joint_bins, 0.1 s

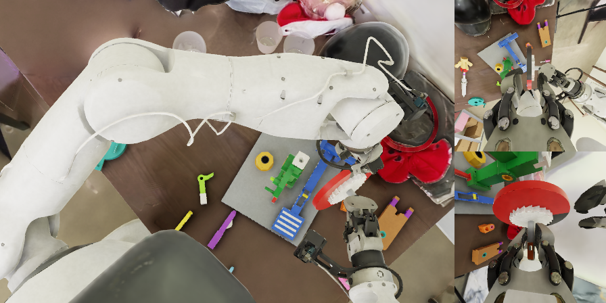R joints 46 -45 -76 -123 -71 29 4, 436 -119 222, 61 67 -41, 43 15 89, 15. L joints -38 -91 36 -63 -72 27 -56, 482 -68 306, 6 -28 -96, -21 -94 26, 27. Camera 203 -3 1264, 13 12 -98, 69 -72 0

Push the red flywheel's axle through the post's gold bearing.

128 128 128 128 128 128 128 0 131 127 129 129 128 128 131 58
